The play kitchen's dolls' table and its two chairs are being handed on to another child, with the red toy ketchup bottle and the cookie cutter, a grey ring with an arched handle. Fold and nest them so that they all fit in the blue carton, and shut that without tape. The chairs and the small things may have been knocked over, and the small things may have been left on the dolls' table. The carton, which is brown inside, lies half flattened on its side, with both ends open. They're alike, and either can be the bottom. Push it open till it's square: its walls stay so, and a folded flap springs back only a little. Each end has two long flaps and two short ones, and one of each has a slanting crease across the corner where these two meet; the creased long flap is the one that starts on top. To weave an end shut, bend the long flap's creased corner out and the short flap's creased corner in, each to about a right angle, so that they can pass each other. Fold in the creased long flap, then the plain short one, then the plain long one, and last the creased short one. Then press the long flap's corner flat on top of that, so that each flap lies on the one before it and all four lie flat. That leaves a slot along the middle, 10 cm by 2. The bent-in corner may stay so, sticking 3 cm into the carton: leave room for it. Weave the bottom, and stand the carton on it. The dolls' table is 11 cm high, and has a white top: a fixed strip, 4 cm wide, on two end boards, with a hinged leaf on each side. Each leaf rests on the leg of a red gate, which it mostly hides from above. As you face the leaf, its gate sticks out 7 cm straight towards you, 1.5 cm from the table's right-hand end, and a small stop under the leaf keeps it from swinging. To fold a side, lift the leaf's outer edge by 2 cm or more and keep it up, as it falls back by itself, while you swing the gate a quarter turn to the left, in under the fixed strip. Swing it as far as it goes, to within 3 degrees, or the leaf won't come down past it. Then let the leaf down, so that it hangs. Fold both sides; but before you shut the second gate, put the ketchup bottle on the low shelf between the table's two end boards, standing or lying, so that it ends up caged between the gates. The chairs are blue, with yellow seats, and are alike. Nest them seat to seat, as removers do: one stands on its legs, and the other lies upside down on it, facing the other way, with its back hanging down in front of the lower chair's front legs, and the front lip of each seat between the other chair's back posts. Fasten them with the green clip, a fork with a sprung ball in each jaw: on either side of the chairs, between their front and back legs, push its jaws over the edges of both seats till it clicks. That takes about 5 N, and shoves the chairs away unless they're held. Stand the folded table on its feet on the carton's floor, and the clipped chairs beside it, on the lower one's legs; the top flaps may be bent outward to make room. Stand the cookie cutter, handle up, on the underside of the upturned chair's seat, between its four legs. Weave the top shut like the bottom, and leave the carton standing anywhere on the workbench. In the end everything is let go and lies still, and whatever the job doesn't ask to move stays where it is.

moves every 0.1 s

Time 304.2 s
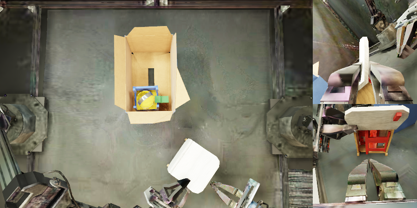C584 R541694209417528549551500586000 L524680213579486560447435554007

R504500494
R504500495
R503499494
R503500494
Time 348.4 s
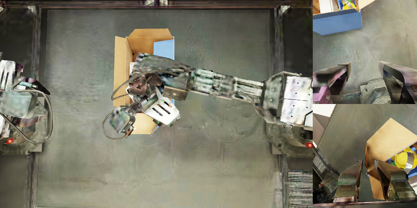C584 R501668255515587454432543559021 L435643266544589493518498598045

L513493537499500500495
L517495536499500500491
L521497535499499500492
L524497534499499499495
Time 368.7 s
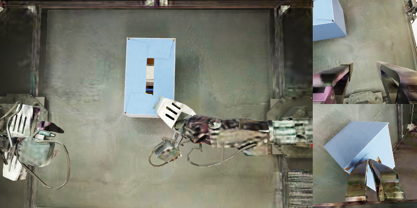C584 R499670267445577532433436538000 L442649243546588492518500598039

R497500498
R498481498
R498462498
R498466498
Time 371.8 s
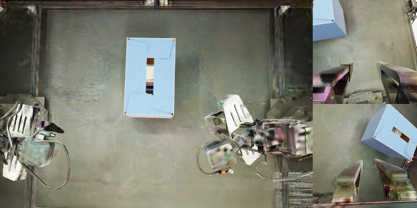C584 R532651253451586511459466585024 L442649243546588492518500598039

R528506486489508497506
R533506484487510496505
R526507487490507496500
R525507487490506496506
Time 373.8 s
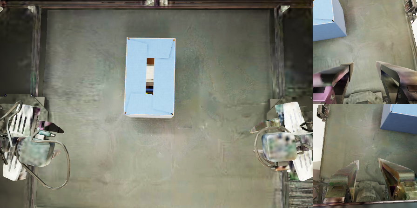C584 R556646243451587492484499599040 L442649243546588492518500598039

R501512499500500496500
R500510499500500496500
R499507499
R500503499
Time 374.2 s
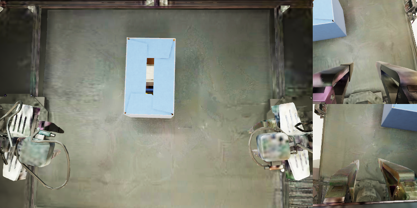C584 R556649242454588493484500599040 L442649243546588492518500598039

hold
hold
hold
hold
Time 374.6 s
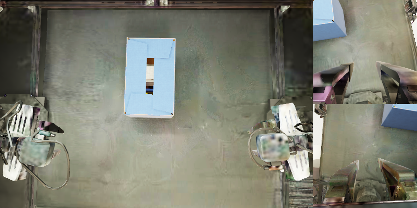C584 R556649242454588492483500599040 L442649243546588492518500598039

hold
hold
hold
hold
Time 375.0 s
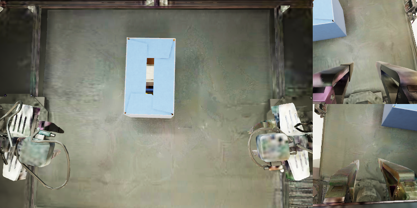C584 R556649242454588492484500599040 L442649243546588492518500598039

hold
hold
hold
hold
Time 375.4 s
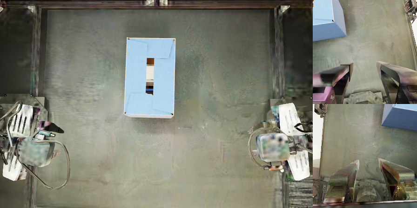C584 R556649242454588492484500599040 L442649243546588492518500598039

done
